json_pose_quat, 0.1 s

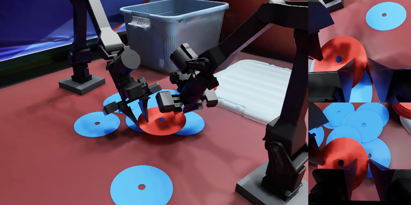R 51 -80 64, 16 49 -86, 90 -43 -7, 27. L -65 -25 56, 0 -59 -81, -94 27 -20, 26. Camera -516 -527 499, 62 62 -49, 71 -71 0
{"right": {"position": [0.051, -0.080, 0.064], "rotation": [0.171, -0.820, -0.506, -0.205], "gripper": 0.027}, "left": {"position": [-0.065, -0.025, 0.056], "rotation": [0.180, 0.547, -0.777, 0.255], "gripper": 0.026}}

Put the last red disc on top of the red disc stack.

{"right": {"position": [0.098, -0.063, 0.089], "rotation": [0.186, -0.817, -0.505, -0.205], "gripper": 0.026}, "left": {"position": [-0.009, -0.010, 0.082], "rotation": [0.174, 0.556, -0.768, 0.266]}}
